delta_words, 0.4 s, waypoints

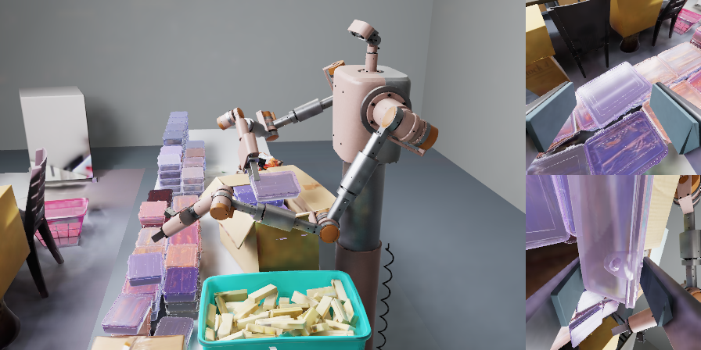R -28 655 1733, 22 67 -71, 20 -74 -64, 44. L -320 745 1498, -72 61 32, 41 1 91, 65. Camera 1029, 0 34 94, 100 0 0

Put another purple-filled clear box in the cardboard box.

R right 31 down 55 near 43 ccw 6 tipright 1 close 25 L right 0 tipaway 0 close 1
